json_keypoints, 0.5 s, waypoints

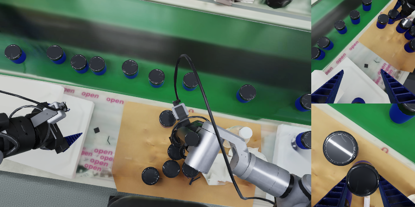R 316 -97 35, 29 17 -94, 50 -86 0, 58. L 289 243 197, 37 -52 -77, -82 -57 0, 80. Camera 192 -9 1023, 21 2 -98, 9 -100 0
{"right": {"points": [280.8, -117.4, 147.6, 296.6, -62.9, 34.8, 335.9, -130.4, 34.8]}, "left": {"points": [244.8, 305.4, 289.7, 247.9, 213.8, 197.3, 330.2, 271.5, 197.6]}}

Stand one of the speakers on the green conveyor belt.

{"right": {"points": [282.8, -124.7, 189.2, 302.0, -76.3, 76.5, 334.2, -131.8, 76.4]}, "left": {"points": [244.8, 305.4, 289.5, 247.3, 213.5, 197.1, 330.9, 272.0, 197.4]}}
